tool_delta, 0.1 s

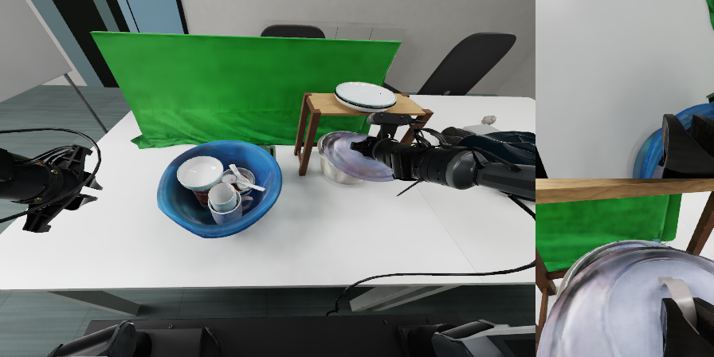R 322 325 458, 17 45 88, 98 -3 -17, 15. L -349 292 229, -21 83 51, 24 -46 85, 15. Camera 527, 2 73 68, 100 -3 0

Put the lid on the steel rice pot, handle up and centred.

R516496497503504500485 L500500500500500500499
